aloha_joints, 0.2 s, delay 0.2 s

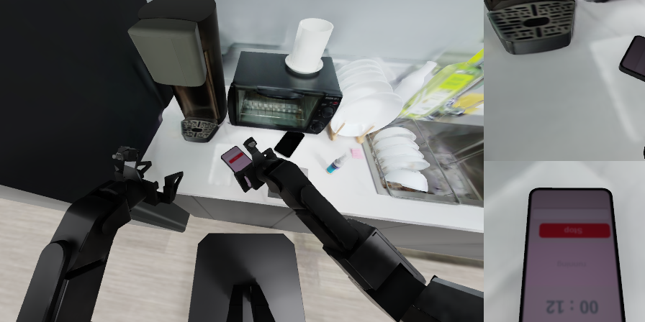R joints -6 14 41 -112 -14 -4 62, 455 6 58, 54 47 -70, 65 -76 0, 99. L joints -25 -21 11 132 28 -11 -50, 404 243 133, 80 -26 -53, -31 -95 0, 99. Torso joints 40. Base. Camera 217 26 510, 50 0 -87, 0 -100 0
[-0.441, -0.374, 0.195, 2.299, 0.496, -0.193, -0.868, 0.99, -0.101, 0.240, 0.714, -1.962, -0.237, -0.074, 1.081, 0.99, 0.040, 0.000, 0.000, 0.000]

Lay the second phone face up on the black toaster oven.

[-0.441, -0.374, 0.195, 2.299, 0.496, -0.193, -0.868, 0.99, -0.122, 0.222, 0.723, -1.846, -0.237, -0.060, 1.034, 0.99, 0.040, 0.000, 0.000, 0.001]
